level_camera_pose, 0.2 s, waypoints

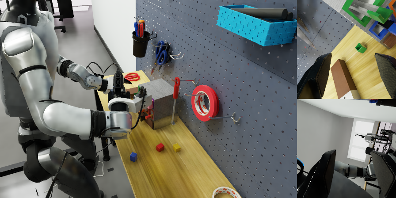R -86 335 625, -7 -35 93, 2 93 36, 47. L -81 498 830, 84 42 35, -7 71 -70, 60. Camera 605, 0 55 84, 100 0 0
R478584406493465593502593536047 L480625457584542535493571430060

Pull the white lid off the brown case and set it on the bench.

R478584406493465593502594535047 L477627462577553536498558419061
